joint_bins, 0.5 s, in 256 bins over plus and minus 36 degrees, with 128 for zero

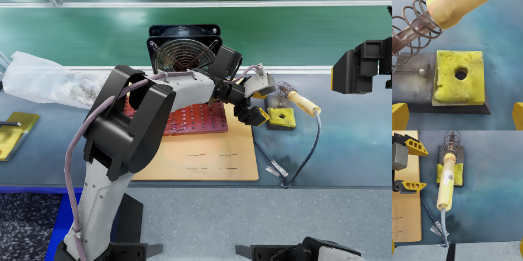R joints -13 77 98 -83 -5 -10, 275 -280 311, 48 -3 -87, -4 -100 1, 94. L joints -34 137 99 -8 52 35, 401 -193 70, -8 -90 -44, -100 6 5, 77. Camera 51 -1 553, 48 2 -88, 1 -100 -1

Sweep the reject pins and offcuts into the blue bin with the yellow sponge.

128 128 128 128 128 128 255 128 128 130 126 129 129 212
